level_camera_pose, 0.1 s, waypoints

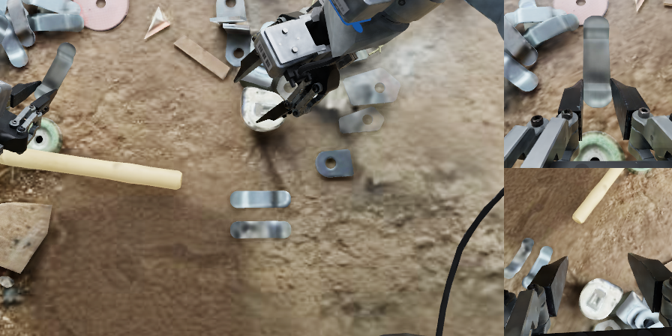R 6 599 123, -57 76 -30, -47 0 88, 55. L -278 695 153, 29 74 60, 90 1 -45, 24. Camera 767, 1 100 7, 100 -1 0
R501650281443576470453500588055 L431674288529574560590501455024

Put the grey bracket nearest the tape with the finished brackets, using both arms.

R502650281444577470454501589055 L425679291526574562592500461000
